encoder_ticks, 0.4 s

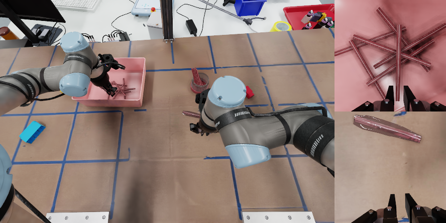R joints 104 -84 124 -130 -90 13, 400 -137 86, -1 1 -100, 1 -100 -1, 16. L joints -86 -119 -98 -52 90 37, 628 290 50, 0 0 -100, -54 -84 0, 15. Camera 221 -17 704, 41 4 -91, -2 -100 -5
3230,1092,3457,567,1024,2201,16,1074,695,927,1455,3073,2468,15

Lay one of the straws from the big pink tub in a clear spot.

3230,1092,3457,567,1024,2201,16,1073,667,913,1495,3073,2468,15
